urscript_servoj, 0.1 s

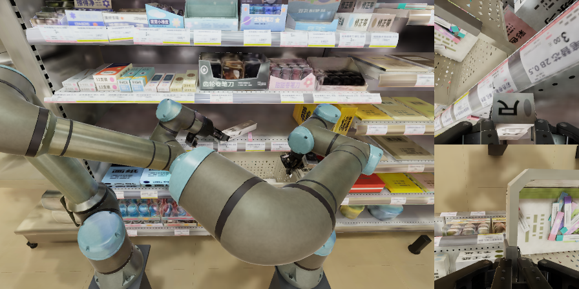R joints 44 -131 140 -102 -76 -44, 296 -330 737, 21 13 -97, 0 99 13, 4. L joints 32 -100 134 -176 -86 -3, 402 -58 844, 47 -63 -61, 80 60 0, 37. Camera -342 -7 1316, 82 -3 -57, -2 -100 1
servoj([0.7616, -2.2895, 2.4381, -1.7877, -1.3344, -0.7740]) # right
rq_move(242) # right
servoj([0.5513, -1.7507, 2.3412, -3.0805, -1.5056, -0.0499]) # left
rq_move(148) # left

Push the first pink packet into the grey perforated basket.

servoj([0.7573, -2.2859, 2.4363, -1.7865, -1.3354, -0.7785]) # right
rq_move(255) # right
servoj([0.5315, -1.7536, 2.3343, -3.0605, -1.5254, -0.0349]) # left
rq_move(255) # left
